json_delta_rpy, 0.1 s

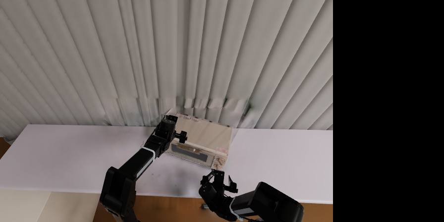R 266 -171 131, 87 -34 -35, 30 94 -16, 83. L 451 67 266, 74 -25 -62, 32 95 1, 82. Camera -94 71 1005, 69 4 -73, 2 -100 -3

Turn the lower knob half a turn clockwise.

{"left": {"position": {"x": 0.0, "y": -0.4, "z": -0.6}, "rotation": {"roll": 0.0, "pitch": 0.1, "yaw": 0.0}, "grip": 0.99}}
